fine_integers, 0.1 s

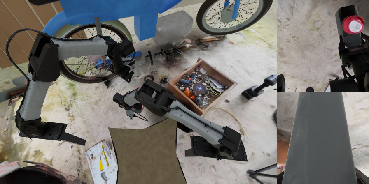R 288 -16 199, 50 -21 -84, 31 95 -5, 62. L 348 66 426, 7 -5 -100, -52 -85 1, 94. Camera -85 -106 1034, 48 10 -87, 11 -99 -6
28812,-1569,19933,3877,25544,-1837,6157,34785,6600,42617,29956,-8454,1176,9414

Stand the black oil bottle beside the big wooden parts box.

31766,-3670,22357,5416,24456,-1726,2150,34004,10540,44705,29586,-8912,1861,9768
